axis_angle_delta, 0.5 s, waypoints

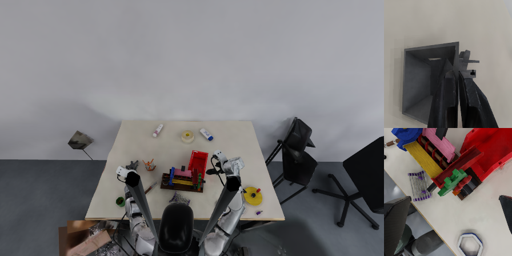R 348 -142 263, 17 60 -78, 68 -64 -35, 82. L 427 397 66, 74 41 -53, 67 -44 60, 5. Camera -49 -47 1061, 65 3 -76, 6 -100 1

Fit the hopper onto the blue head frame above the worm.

right position: 0.0 0.0 0.1; rotation: 0.90 0.25 0.36 0.2; gripper: 8.2
left position: 0.0 -0.4 1.4; rotation: -0.37 0.83 -0.41 1.2; gripper: 0.0
